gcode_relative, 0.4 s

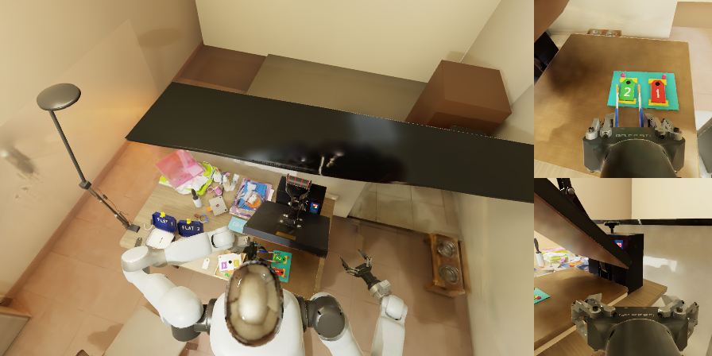R 305 -452 189, 89 38 -26, 39 -92 -1, 102. L 318 -36 128, -3 -65 -76, -99 11 -6, 48. Camera -101 -20 1455, 56 -2 -83, -2 -100 1

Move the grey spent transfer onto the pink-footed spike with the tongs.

T2 G91 G1 X0.0 Y0.3 Z-8.3 A0.1 B-0.1 C0.0 S44.7
